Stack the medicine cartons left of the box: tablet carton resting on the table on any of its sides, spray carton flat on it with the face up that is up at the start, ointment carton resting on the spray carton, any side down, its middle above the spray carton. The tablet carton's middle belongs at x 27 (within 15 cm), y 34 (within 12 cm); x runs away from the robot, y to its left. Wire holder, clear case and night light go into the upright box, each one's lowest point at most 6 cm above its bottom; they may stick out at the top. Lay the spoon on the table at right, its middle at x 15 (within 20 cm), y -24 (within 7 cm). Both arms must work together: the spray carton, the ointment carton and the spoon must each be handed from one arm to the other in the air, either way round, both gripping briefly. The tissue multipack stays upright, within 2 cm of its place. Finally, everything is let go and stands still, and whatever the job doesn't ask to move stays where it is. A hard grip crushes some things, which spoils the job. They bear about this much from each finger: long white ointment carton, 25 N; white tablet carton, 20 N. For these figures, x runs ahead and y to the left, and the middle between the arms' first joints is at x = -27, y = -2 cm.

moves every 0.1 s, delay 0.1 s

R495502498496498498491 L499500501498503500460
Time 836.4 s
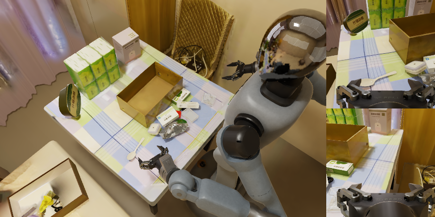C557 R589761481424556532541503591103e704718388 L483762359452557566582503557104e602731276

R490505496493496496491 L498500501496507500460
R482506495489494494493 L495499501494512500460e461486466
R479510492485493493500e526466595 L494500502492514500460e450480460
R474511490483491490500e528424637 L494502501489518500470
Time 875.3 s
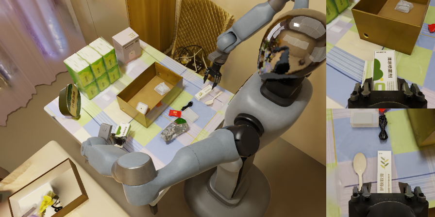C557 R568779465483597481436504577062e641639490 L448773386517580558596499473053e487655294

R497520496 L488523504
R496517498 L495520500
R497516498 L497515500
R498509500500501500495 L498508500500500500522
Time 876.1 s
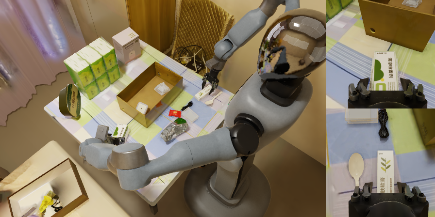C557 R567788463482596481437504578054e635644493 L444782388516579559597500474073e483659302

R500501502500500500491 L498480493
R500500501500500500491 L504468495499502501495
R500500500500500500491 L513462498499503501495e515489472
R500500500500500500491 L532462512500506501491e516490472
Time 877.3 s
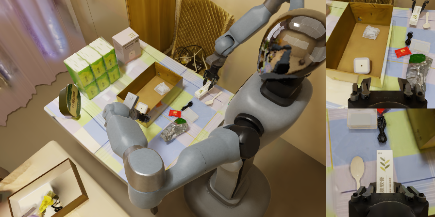C557 R565779463481596481437503577036e638640491 L483748403528583549587501450062e492645290

R464470467497496506500e487489496 L556477522498511501500
R459471462496495507500e480491497 L549481519499509501500
R457471462496495507500 L541484517499508501500e498489516
R456474461495495508500 L531489511499506501500
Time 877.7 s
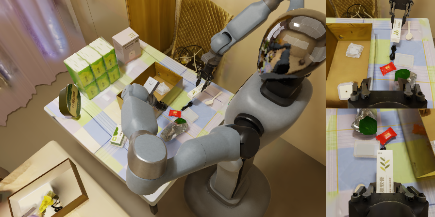C557 R551767450474593475433501574036e634636489 L504739412533584544579501439062e492639296

R456476461495494508500 L522493508499504501500
R457478463494495507500 L511498503
R455479465494495507500 L504500501
R460484470495496506500
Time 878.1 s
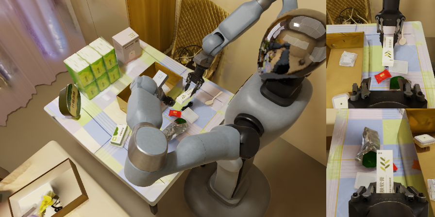C557 R533757435467588465428500569036e624635488 L511736415534584541576501435062e491637300

R466486474496497505500
R475490481497498504500e486509502
R481493487497498503500e491509503
R491497494
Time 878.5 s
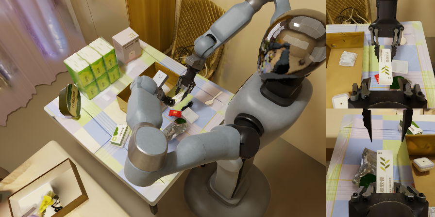C557 R521752425463583459425499566036e616637488 L511736415534584541576501435062e491637300

R496498498
hold
hold
L504508505
L508517510
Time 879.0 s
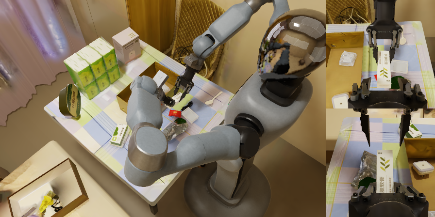C557 R520751424463583458425499566036e615638488 L511737415534585541576501435062e491637301

L511520511
L511520510
L509518509
L509516508
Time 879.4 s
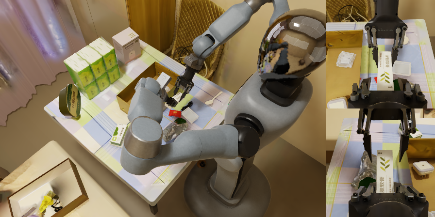C557 R520751424463583458424499566036e615638488 L515745419534585541576501435062e488637308

L505508505501500500495
L502502502501500500495
L500499501501500500491
L500499501500500500491
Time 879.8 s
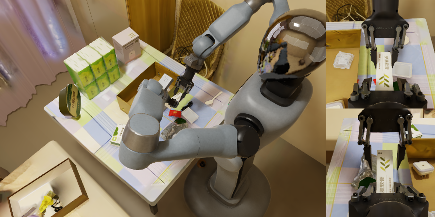C557 R520751424463583458424499566036e615638488 L516748420534585541576501435057e487638311

L500499501500500500491
L500499501500500500491
L500499501500500499491
L500499501500500499491
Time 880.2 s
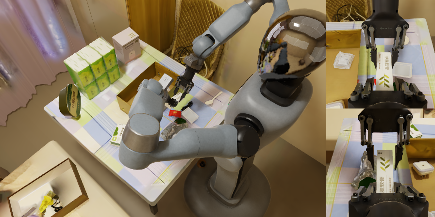C557 R520751424463583458424499566036e615638488 L516748420534585541576501435046e487638311

L499500501500500500491
L500500500500500500491
L500500500500500500491
L500500500500500500491
